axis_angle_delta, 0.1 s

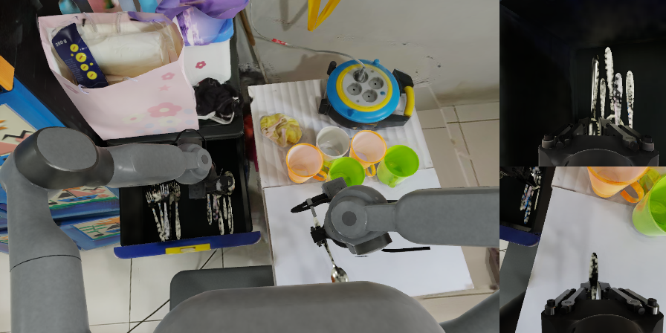R 269 -198 67, 9 2 -100, 31 -95 1, 13. L 456 40 -157, 0 -24 -97, 0 97 -24, 16. Camera 102 -17 976, 36 -2 -93, -6 -100 0

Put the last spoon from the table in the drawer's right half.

right position: -0.5 1.6 -0.1; rotation: -0.11 -0.08 0.99 5.0; gripper: 0.0
left position: 0.0 0.0 0.0; rotation: 0.27 -0.79 -0.55 0.1; gripper: 1.7
